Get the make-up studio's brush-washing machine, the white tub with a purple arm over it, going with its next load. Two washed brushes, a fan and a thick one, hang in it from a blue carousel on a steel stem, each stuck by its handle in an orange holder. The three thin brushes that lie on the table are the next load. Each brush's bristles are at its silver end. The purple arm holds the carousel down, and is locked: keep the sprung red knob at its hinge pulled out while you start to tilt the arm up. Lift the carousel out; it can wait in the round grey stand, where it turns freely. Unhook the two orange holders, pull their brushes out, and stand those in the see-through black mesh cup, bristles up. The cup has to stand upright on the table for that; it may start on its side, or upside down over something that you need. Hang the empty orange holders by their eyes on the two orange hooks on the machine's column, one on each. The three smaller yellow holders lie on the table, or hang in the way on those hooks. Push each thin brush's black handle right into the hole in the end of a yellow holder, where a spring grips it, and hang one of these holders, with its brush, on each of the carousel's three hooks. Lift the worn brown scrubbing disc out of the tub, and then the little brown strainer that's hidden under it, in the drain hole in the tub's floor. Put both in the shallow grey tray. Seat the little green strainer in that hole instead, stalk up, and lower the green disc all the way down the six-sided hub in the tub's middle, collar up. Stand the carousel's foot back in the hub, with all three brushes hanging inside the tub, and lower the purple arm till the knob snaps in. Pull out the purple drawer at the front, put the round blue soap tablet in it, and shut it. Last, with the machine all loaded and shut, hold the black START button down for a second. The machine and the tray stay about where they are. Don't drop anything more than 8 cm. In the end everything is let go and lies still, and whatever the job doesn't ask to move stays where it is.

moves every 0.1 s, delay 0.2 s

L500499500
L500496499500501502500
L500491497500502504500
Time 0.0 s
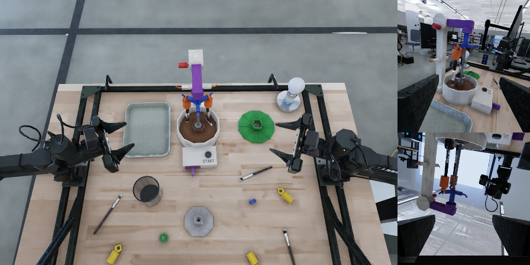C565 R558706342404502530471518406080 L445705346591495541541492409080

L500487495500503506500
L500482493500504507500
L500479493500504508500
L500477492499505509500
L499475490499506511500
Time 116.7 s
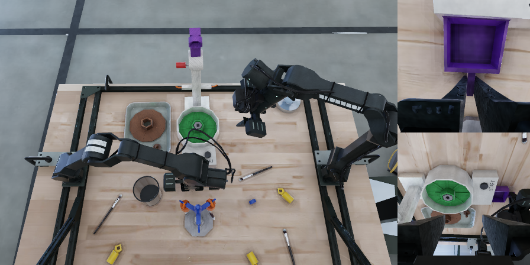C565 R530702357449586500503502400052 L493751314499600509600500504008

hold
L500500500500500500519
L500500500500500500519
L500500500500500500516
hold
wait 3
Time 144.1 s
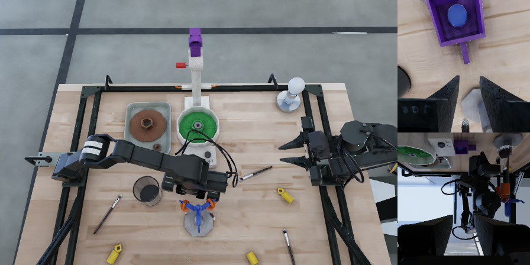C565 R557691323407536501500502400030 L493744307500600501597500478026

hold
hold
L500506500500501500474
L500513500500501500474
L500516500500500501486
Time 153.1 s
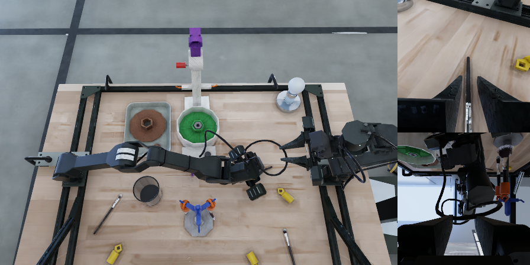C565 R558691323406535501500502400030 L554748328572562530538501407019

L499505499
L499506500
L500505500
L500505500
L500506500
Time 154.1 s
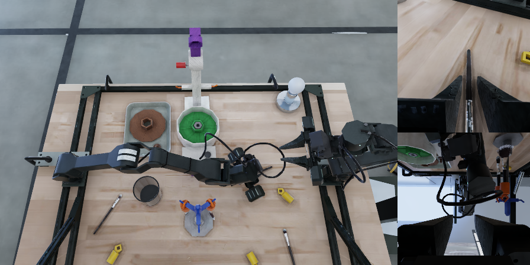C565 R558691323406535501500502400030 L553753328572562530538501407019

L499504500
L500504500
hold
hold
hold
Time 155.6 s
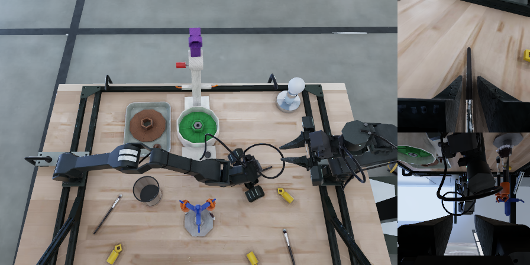C565 R558691323406535501500502400030 L554754328573562530538500408019

hold
hold
hold
L500500500500500499481
L500500500500500500481
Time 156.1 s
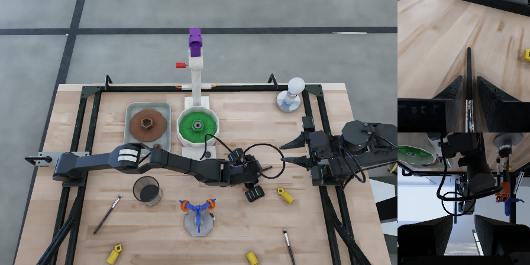C565 R558691323406535501500502400030 L554754328572562530538501408019

L499502500500500500492
L500500500500500500495
L500501500500500500495
L500500500500500500495
L499489500
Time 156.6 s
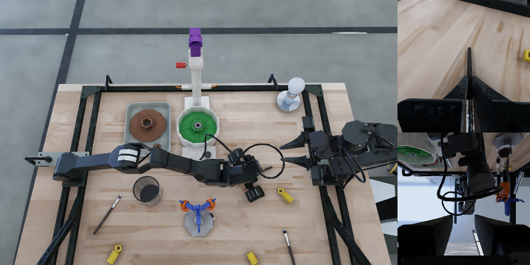C565 R558691323406535501500502400030 L554754328573562530538500408006

L498478500
L491464497
L484457494
L478455491
L475456491
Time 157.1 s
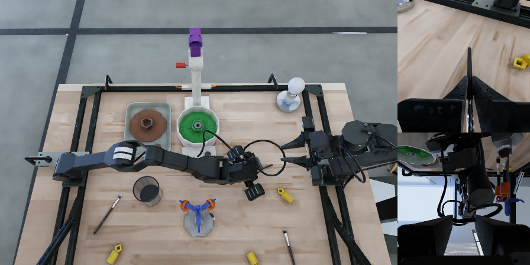C565 R558691323406535501500502400030 L551745327573562530538501407006

L475457491
L475458491
L479464493
L483471494
L491485498
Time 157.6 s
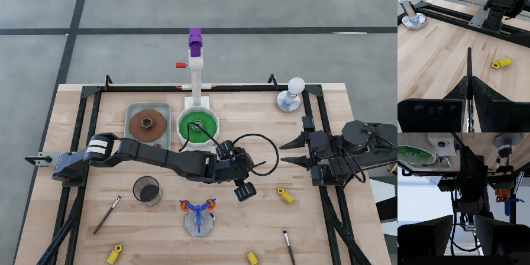C565 R558691323406535501500502400030 L540723323573562530538500407006

L497495500
hold
hold
hold
hold
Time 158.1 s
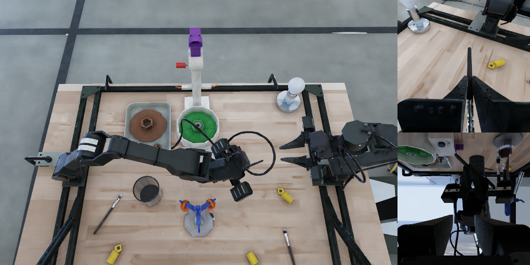C565 R558691323406535501500502400030 L537717322573562530538500407006

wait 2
L499493496501500499495
L494472484502500492495
L486448470503500484495
L475426461503500476495
L462416458501500473495
L450416461498499472495
L443422468495498473495
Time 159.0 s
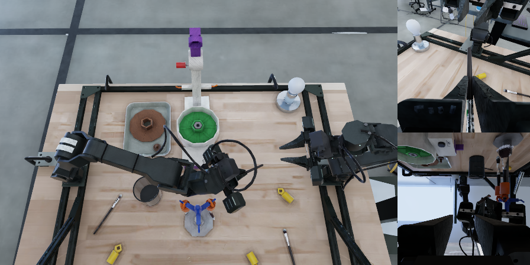C565 R558691323406535501500502400030 L530695309585541532537495407006

L443437479493497476495
L452455489493498482495
L468474495495499489495
L487490499498499496495
L497499500
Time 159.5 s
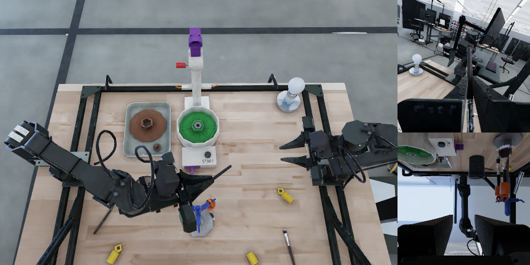C565 R558691323406535501500502400030 L506662296594507533533473410006

hold
hold
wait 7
L498513487502505503495
L489549454508518513495
L471590422514531524495
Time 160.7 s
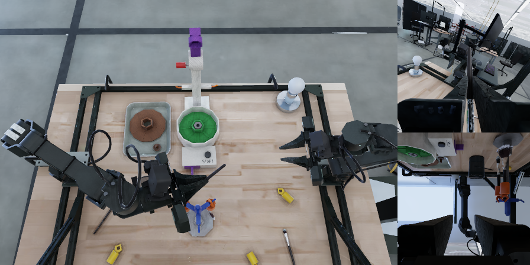C565 R558691323406535501500502400030 L504661296594506533533472410006

L449614411518538530495
L437608427517536529495
L449574457512524520495
L476531484505510509495
L495506498
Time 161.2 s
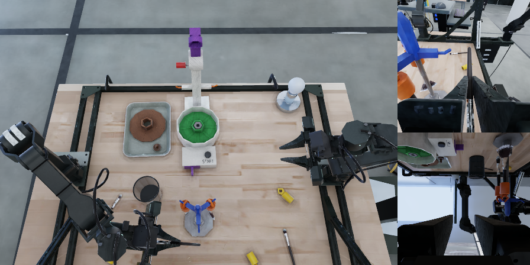C565 R558691323406535501500502400030 L484705262590543489488499401006

hold
hold
hold
hold
hold
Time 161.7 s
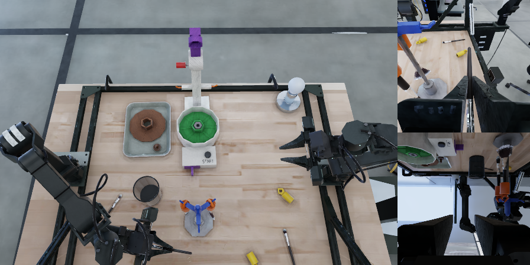C565 R558691323406535501500502400030 L480709260587547486484501401006

hold
R499499499
R498501498502498498500
R496500495505496496500
R493499492508494494500
R490501488511492491500
R488503486513490489500
R486503483514488488500
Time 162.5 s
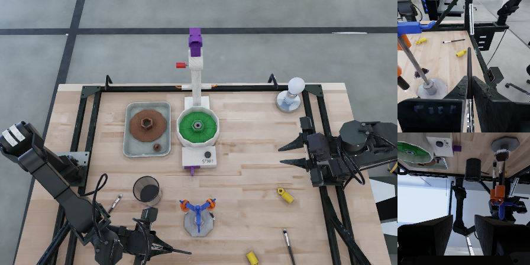C565 R556690320408540498506509401030 L480709260587547486484501401006

R484505480516486487500
R483507476518484486500
R482510472519482485500
R480514469520481485500
R480516466521479485500
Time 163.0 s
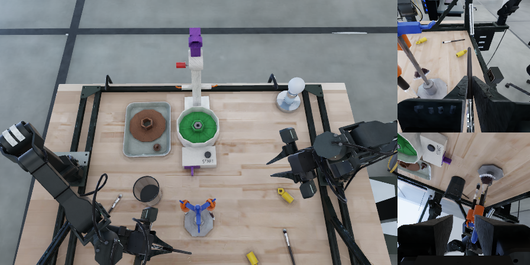C565 R548694310422562492534530411030 L480709260587547486484501401006

R481520464522477485500
R483524462522475485500
R486527459522474485500
R488531458521474485500
R491534459521474485500
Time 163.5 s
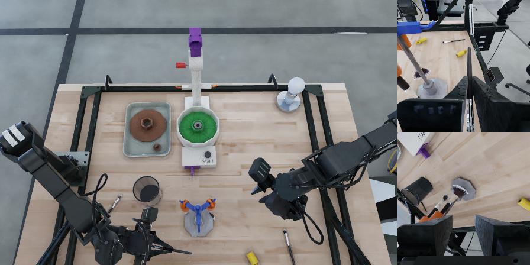C565 R539703293445583492573543447030 L480709260587547486484501401006

R494536459520473486500
R498538460519473486500
R501539463518475487500
R504539466517476488500
R506537469515478489500
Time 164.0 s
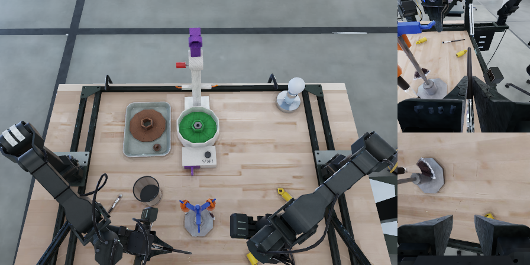C565 R536721272470595503595530500030 L480709260587547486484501401006

R507535474513480489500
R508532478512482491500
R508528482510485492500
R507523486508487494500
R506517490505491495500
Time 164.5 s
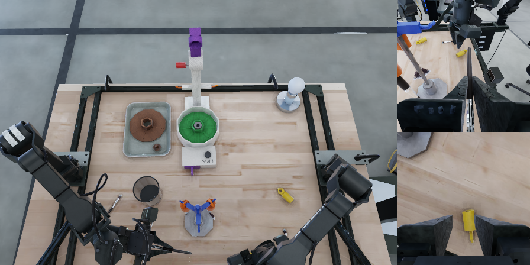C565 R539738259484597518592508538030 L480709260587547486484501401006

R504510495503495497500
R501503498
hold
hold
hold
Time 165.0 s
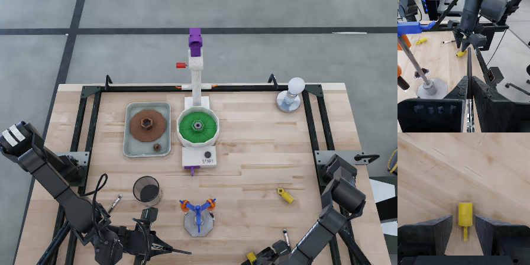C565 R541744255488597523587500549030 L480709260587547486484501401006

hold
R502508501500499500509
R502513502501499500509
R502514502501500500506
R500506500
R500506500
R500506500
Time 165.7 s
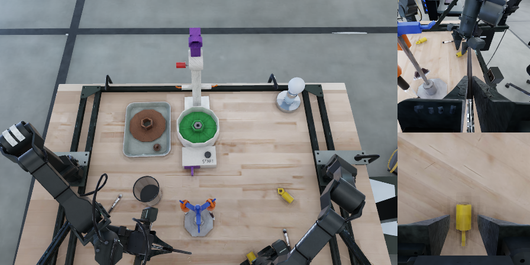C565 R542748256488596524587499549038 L480709260587547486484501401006

R500507500
R500506500
R499505500
R500505500
R500505500
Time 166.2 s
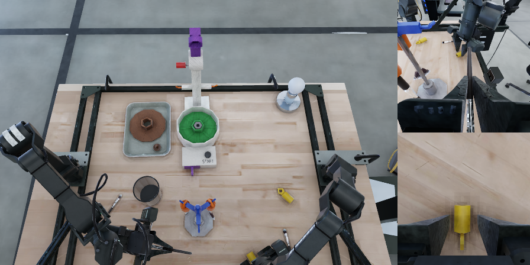C565 R542751256488596524587499549038 L480709260587547486484501401006

R500505500
R500502500
hold
hold
hold
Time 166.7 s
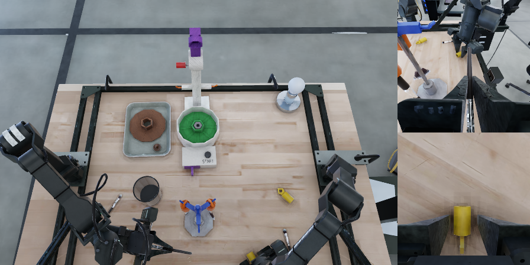C565 R542753256488596524587499549038 L480709260587547486484501401006

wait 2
R499500500499500500462
R499500499499500500462
R500500499500500500475
R500500500500500500479
R500500500500500500479
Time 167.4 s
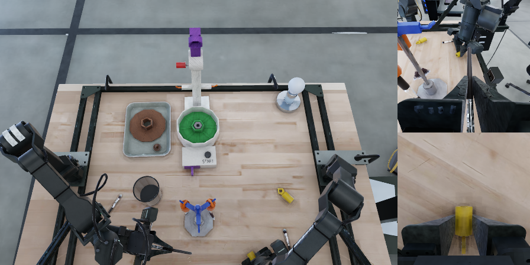C565 R542753256488596523587499549022 L480709260587547486484501401006

R500501500500500500479
R500487502500501501490
R499474504499502502490
R496471509495508506490
R493475515493513510490
R491480518492515512490
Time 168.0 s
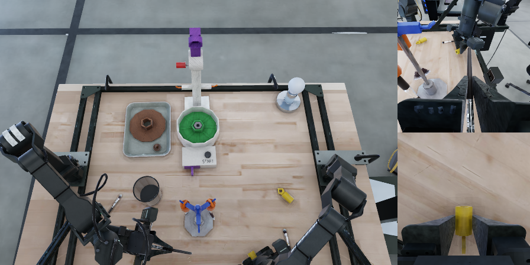C565 R542747257486597522588502547022 L480709260587547486484501401006

R491482518492515512490
R492483518491515511490
R492483517491515511490
R492483517491515511490
R492484517491515511490
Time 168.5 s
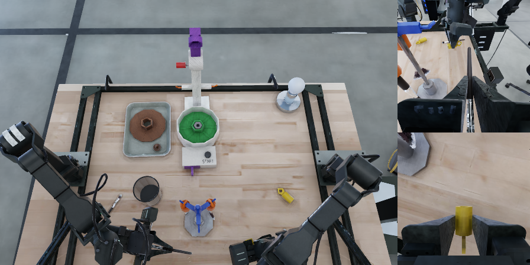C565 R538737266472595514594525522022 L480709260587547486484501401006

R492484517490515511490
R492484517491515511490
R492484517491515511490
R493484517490514511490
R493484517490514510490
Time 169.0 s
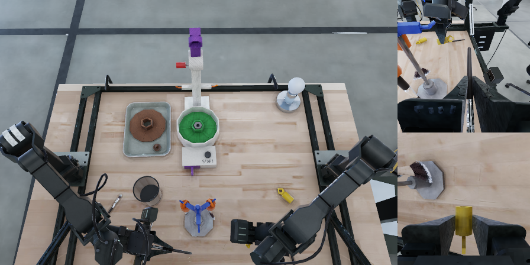C565 R534729274457590509590544492022 L480709260587547486483501401006

R493483517490514510490
R492484517490515510490
R492484517489515511490
R493484517489514511490
R493485517489514510490
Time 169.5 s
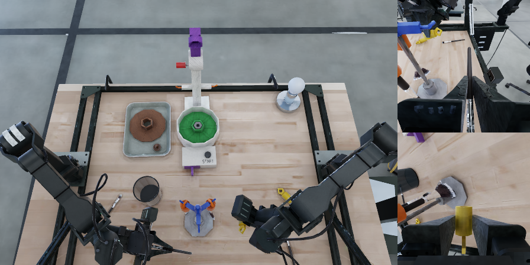C565 R530721282443582508575555463022 L480709260587547486483501401006

R492484516489513510490
R491485516489513511490
R491485516488513511490
R491486517488513511490
R491486516488513510490
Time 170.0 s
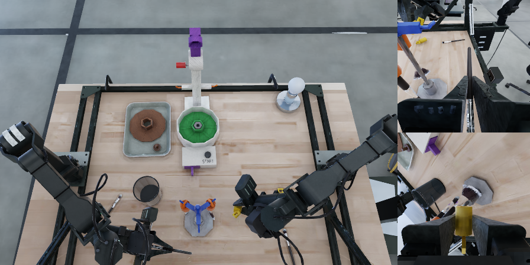C565 R526713290430571508552558437022 L480709260587547486483501401006

R490487516489513510490
R490486515488513511490
R490487516488513512490
R489487516488513511490
R489487515488512511490
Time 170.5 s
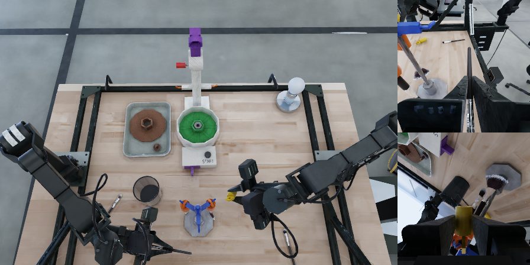C565 R521707298420559512524550417022 L480709260587547486484501401006

R489488515488512511490
R488489515488512512490
R488489515488512512490
R488489515488511512490
R487489515488511512490
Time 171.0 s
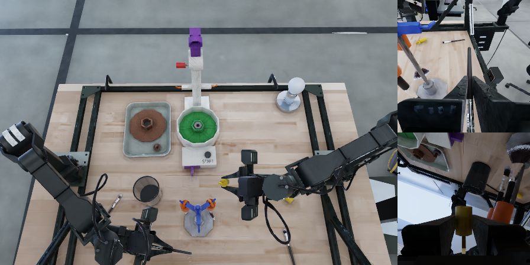C565 R516701305413546519496533406022 L480709260587547486484501401006

R487489515487511512490
R488489514487510513490
R488490514487509513490
R487490514487509513490
R487490514487509513490
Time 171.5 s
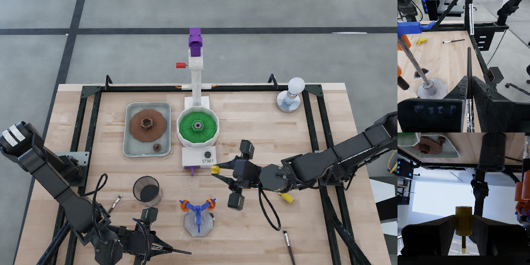C565 R509695313409531528473509404022 L480709260587547486483501401006

R487490515488509513490
R487489515488509514490
R488488515487508514490
R488489514487507514490
R487488515488507515490
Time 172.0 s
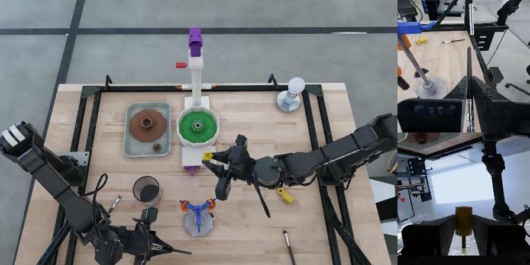C565 R502690320409517538460481411022 L480709260587547486483501401006

R487489515488507515490
R487489514487507515490
R488489514487506515490
R488489515488506516490
R488488515488506516490
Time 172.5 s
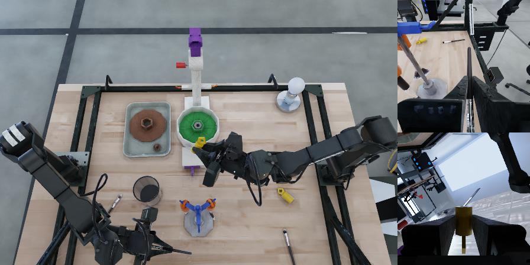C565 R496685327412503547458452423022 L480709260587547486483501401006

R492494509493503509490
R493494507494502508490
R493494508494503509490
R492493509493503510490
R496495506496502506490
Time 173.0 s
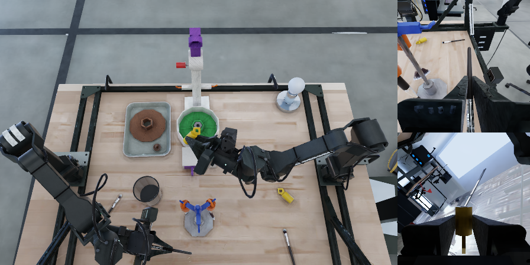C565 R491681332416493554464433435022 L480709260587547486483501401006

R496497505497502505490
R496497505497502505490
R496497504496501505490
R497497504496501505490
R497497503497501504490
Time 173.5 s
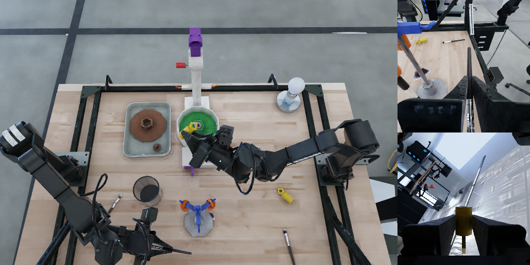C565 R488679335419488558470424442022 L480709260587547486483501401006

R497497504498501504490
R497497504498501504490
R498499503498501503490
R499499501
hold
